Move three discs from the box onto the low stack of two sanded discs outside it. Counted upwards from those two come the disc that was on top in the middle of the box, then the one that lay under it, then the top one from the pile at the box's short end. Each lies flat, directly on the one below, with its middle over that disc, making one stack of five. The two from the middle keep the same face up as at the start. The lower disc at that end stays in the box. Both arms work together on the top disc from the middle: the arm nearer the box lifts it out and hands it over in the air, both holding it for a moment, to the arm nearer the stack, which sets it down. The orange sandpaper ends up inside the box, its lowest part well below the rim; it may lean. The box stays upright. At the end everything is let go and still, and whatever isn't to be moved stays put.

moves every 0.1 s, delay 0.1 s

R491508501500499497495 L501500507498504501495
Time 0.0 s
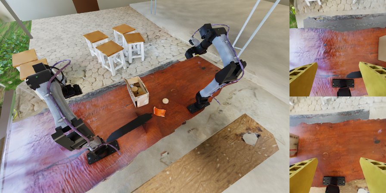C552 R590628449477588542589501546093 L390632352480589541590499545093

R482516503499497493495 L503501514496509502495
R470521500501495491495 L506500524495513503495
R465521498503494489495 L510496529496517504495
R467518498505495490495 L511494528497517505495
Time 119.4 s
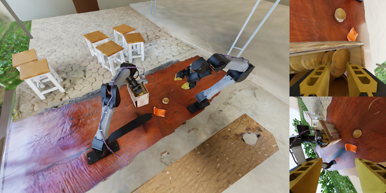C552 R556638385435573521570569481071 L495677394552581475526456414032

R495494498498500504500 L501500497
R495494499498500504500 L501500498
R495494499498500504500 L501500498
R495494498498500504500 L501500498
R495494498498500504500 L501500498
R495494498498500504500 L501500498
R495494498498500504500 L501500498
R495494498498500504500 L501500498
R495494498498500504500 L501500498
R495494499498500504500 L502495495500500499500
R495494499498500504500 L504491493501501500500
R495494498498500504500 L505488492502502499495
R496495498498500503500 L505485491502502499495
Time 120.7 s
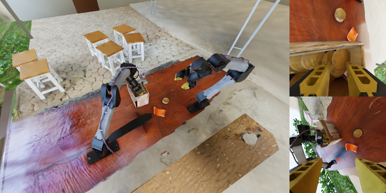C552 R556638385434572521570569481071 L495677394552581474526456414031

R496495498499500503500 L505482489503502499495
R496495499499500503500 L505479487503502499495
R496495499499500503500 L504478487503502499495
R496495499499500503500 L505475487504502498495
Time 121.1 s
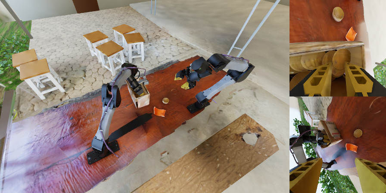C552 R556638385434572521569569481071 L497677392551582473525456414024

R496495499499500503500 L502475490504501498495
R496495499499500503500 L501475492504501498495
R496495499498500503500 L500477495505500498495
R496495499498500503500 L499478495504500498495
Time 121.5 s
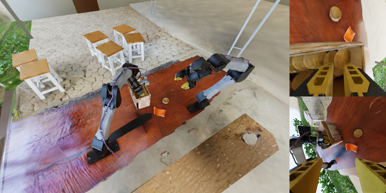C552 R556638385434572521569569481071 L498677390550582472523455414017

R496495499499500503500 L499478495504500498495
R496495499499500503500 L499478496504500498495
R496495499499500503500 L499478496504500498495
R496495499499500503500 L499478496504500498495
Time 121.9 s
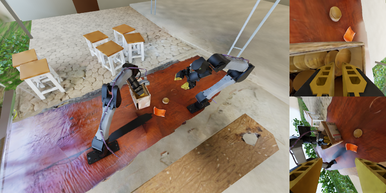C552 R556638385434572521570569481071 L498677390550582472523455414012

R496495499499500503500 L499478496504500498495
R496495499499500503500 L499478496504500498495
R496495499499500503500 L499485497503500498495
R496495499499500503500 L498495499501500499495
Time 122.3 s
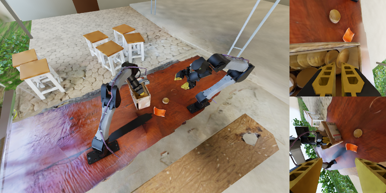C552 R555638385434572521569569481071 L498673390551582474523457412007

R497495499499500503500 L498502500499500500495
R498496500 L499504500499500500495
R499498500 L496491505503498499495
L492478509507497497508
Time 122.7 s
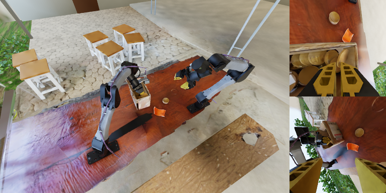C552 R555637384432571521568571480071 L498672390552582475523458412006

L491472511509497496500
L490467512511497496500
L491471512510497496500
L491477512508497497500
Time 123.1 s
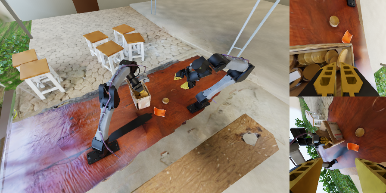C552 R554637384432571520568571480071 L497666390553582479523463410005

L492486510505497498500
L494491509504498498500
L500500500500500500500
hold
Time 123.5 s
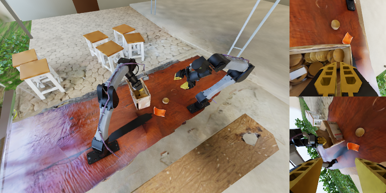C552 R554637384432571520568571480071 L497663392555582483523466409004

hold
L497500502
R498491501504501497495 L497500502
R496481502508502494495 L498500502
R494466502514502491495 L498500502
R496464503520503486495 L498500502
R493474504525503482495 L497500502
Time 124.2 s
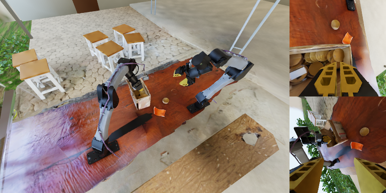C552 R550626383432569523568572484065 L497663392555582483523466409004

R491485506529503481500 L497500502
R486503506529503482500 L498500502
R481511504527502485500 L498500502
R480512504524502488500 L498500502
